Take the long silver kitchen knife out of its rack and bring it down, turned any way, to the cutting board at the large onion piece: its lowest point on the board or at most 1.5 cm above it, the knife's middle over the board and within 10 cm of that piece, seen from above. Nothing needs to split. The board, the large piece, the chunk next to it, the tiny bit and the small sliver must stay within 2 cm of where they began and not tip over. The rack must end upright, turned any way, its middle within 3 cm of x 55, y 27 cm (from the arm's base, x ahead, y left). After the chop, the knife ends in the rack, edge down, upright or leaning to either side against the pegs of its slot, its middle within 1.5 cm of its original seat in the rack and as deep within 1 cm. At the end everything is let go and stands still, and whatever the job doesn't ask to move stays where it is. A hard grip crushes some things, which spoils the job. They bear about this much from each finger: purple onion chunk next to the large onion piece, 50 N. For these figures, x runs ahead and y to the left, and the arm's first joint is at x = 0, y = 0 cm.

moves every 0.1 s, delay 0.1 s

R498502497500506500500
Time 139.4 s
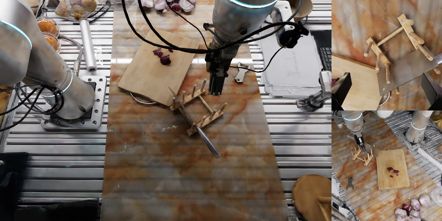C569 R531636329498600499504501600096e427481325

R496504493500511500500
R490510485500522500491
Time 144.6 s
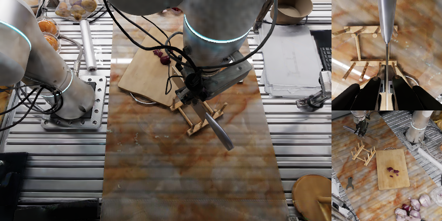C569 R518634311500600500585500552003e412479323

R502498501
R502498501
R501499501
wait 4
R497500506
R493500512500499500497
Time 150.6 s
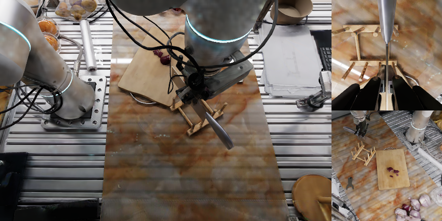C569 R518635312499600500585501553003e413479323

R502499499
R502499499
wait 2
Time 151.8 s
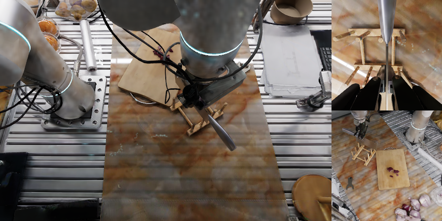C569 R520640312505600503584494553003e416480323

R492527498503501497497
R491527499503501497497
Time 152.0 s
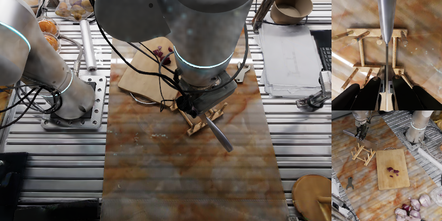C569 R520645312508600505584490553003e419480323

R490528499502500498497
R491528500502500498497
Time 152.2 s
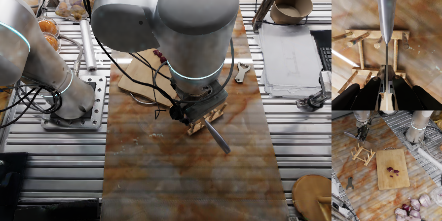C569 R520649311512599507584487553003e423480323

R492525502503500498497
R492522502503501499497
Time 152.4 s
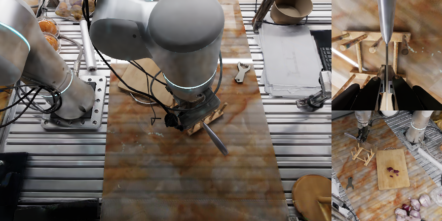C569 R519654311514599508583484553003e427481323

R495517502502501499497
R497514502501500499497
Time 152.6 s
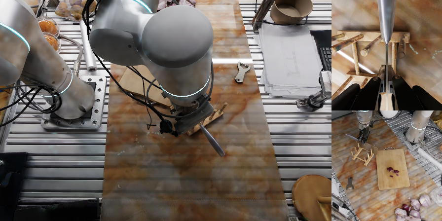C569 R519657311516598510584481552003e431482322

R497512503501500499497
R497511503501500499497
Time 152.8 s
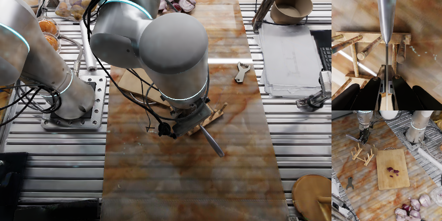C569 R519660311517598511583480552003e433483322

R496507503
R496504502
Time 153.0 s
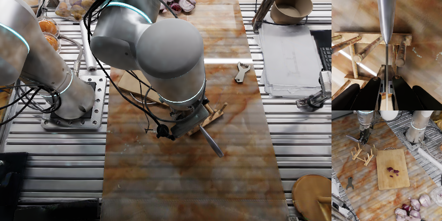C569 R519661311518598511583479552003e435483322

R498502502
R498501502
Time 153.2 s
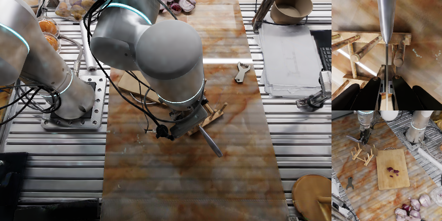C569 R518662311518598511583479552003e436483322

R499501502
R499501502
R499500502
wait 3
R499500500501500500525
R499500500501500500525
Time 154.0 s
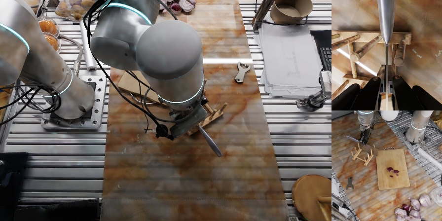C569 R518662311518598511583479552003e436483322

R500500500500500500525
R501500500500500500512
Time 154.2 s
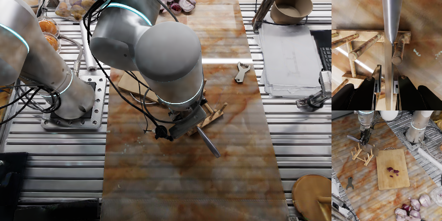C569 R518662312517598512583479551022e436483321

hold
hold
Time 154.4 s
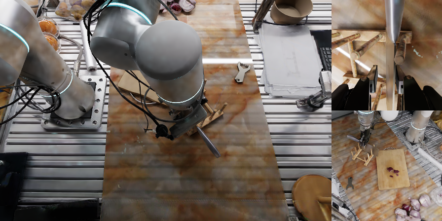C569 R518662312517598512583479552028e436483321

hold
hold
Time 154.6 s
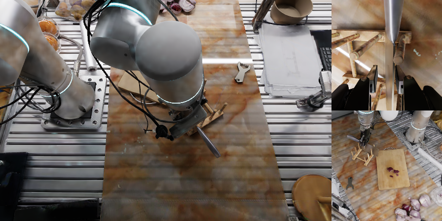C569 R518662312517598512583479552028e436483321

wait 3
R499494499
R498488498
R498475496499500499509
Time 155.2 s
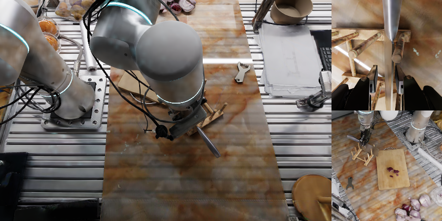C569 R517662312517598512583479552028e435483321

R495467495499500499509
R496465495499497499513
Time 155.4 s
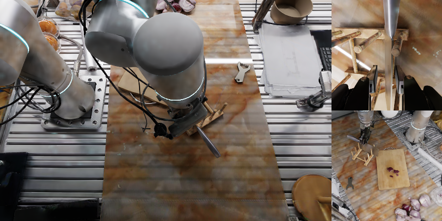C569 R516656311516598512583480552033e427481322

R498467494499495499505
R506478494498483499505
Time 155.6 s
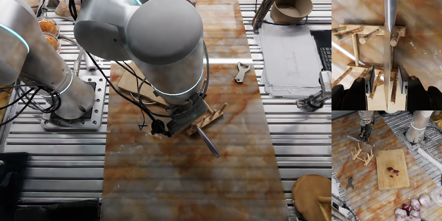C569 R515650311516598512582480554039e419480322

R513488495496470499500
R517495495495463500500
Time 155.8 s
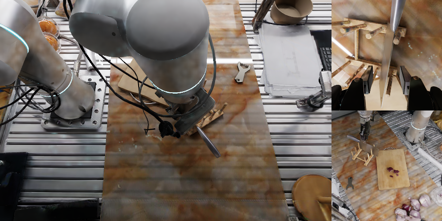C569 R515647310514598512570481568042e416480323

R518497495494459500500
R519497495494458500500
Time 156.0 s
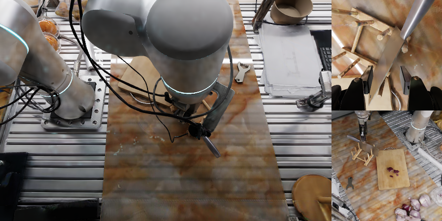C569 R516647310511599512554484583042e418480322

R519497496494458500500
R519498496494458500500
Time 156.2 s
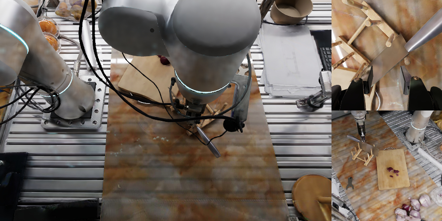C569 R520646308506599510517489598042e423481322

R518498498494458500500
R516499499494459501500
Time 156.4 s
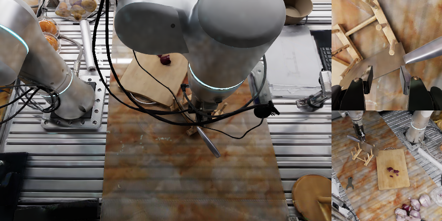C569 R523646307503600507485494599042e427481321

R515499499495461501500
R512500500496472500500
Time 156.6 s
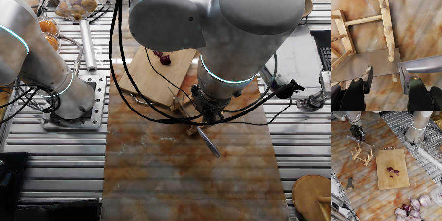C569 R525646306500600503456497590042e430482321

R509499500497484500500
R503500501499492500500
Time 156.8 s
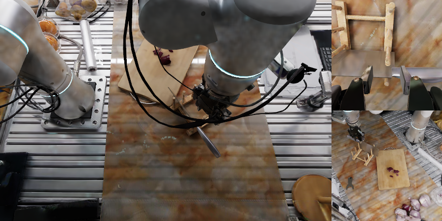C569 R527646305500600501441499581042e431482321

R502500502
hold
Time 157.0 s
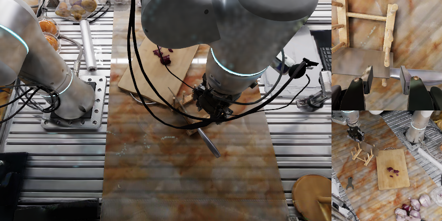C569 R528646305500600500437500578042e432482321

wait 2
R500505501
R500510501
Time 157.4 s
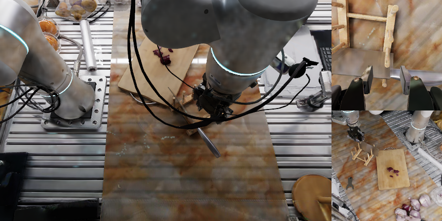C569 R528646306500600500437500578042e432483321

R498517500
R497521500
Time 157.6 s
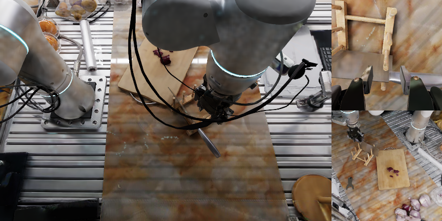C569 R529648306501600500437500578042e434483321

R496522500
R495522499
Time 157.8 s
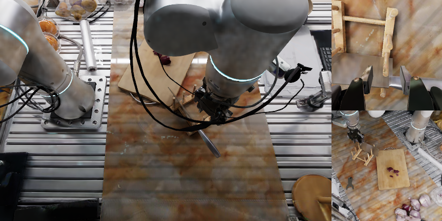C569 R529651306501600500437500578042e436484320

R495519499
R495516499
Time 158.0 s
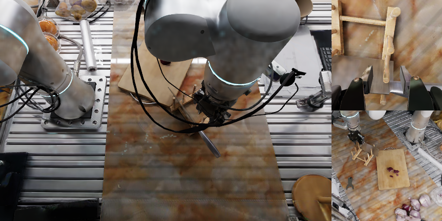C569 R529655306501600500437500578042e440485320

R497509499499500501460
R497504498499500501460
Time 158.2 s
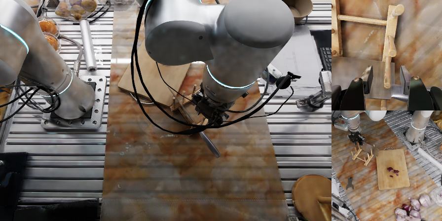C569 R528658306500600500437500578042e442486320

R499501499500500501460
R499501498500500501475
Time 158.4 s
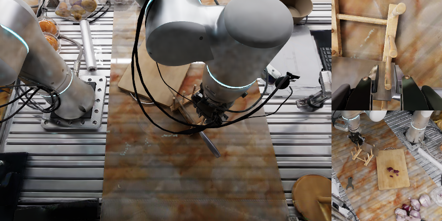C569 R528658306500600500437500578017e442486320

R499501499500500500490
R499501499500500500490
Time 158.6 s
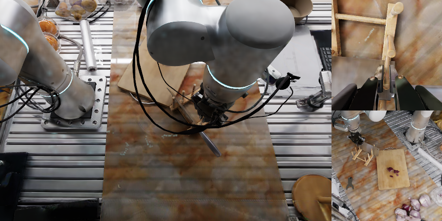C569 R528658306499600500437500578010e442486320

R499501499500500500490
R499501499
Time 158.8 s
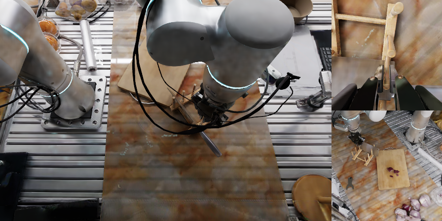C569 R528658306500600500437500578010e442486320

R498501499
R498501499
R499500499
R499493499
R499487499
R502481499
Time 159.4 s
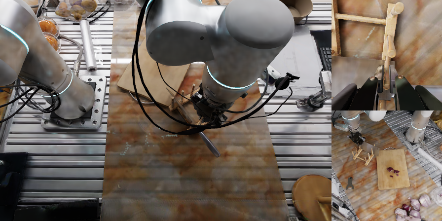C569 R527658306499600500437499578010e442486320

R505478500
R506484501
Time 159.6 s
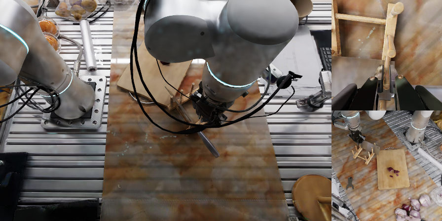C569 R526655305498600500437499578010e439485320

R506492502
R503497502
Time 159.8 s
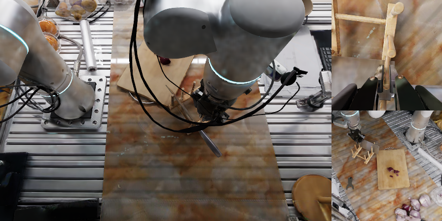C569 R527652305499600500437499578010e437484320

R502498502
R502498502
R502498502
R502498501
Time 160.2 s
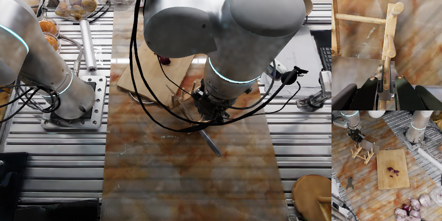C569 R527652306499600500437500578010e437484320

R502499501
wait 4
R502498504
R503497509500501500490
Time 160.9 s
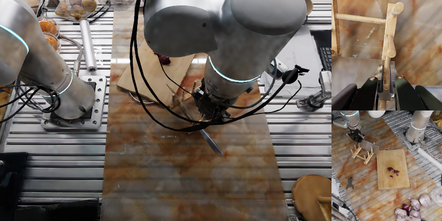C569 R528652306499600500437500578010e437484320

R508494521500503500490
R512491530500505500490
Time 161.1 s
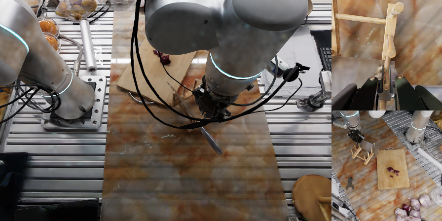C569 R528651308499600500439499579010e437484321

R516491545500506499490
R517493554500507499490
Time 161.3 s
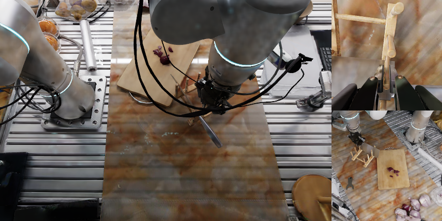C569 R531650315499600500444499583010e437484322

R515497560500507500490
R514499560500508500490
